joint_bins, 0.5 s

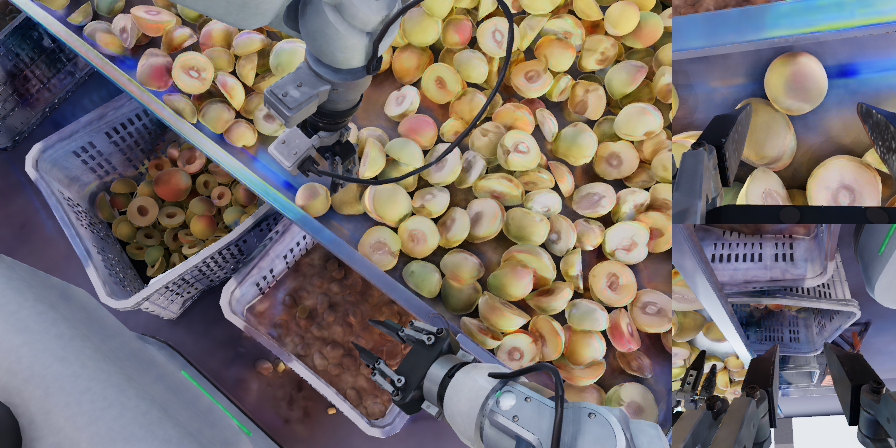R joints -58 -32 12 133 -111 -2 47, 247 -141 524, -1 70 -72, -100 -1 1, 31. L joints 121 69 -82 -96 -24 -38 67, 386 55 458, -20 2 -98, 11 99 0, 68. Camera 169 -163 1160, 24 20 -95, 63 -78 -1

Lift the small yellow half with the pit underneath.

128 128 128 128 128 128 128 78 135 126 123 127 133 132 131 171
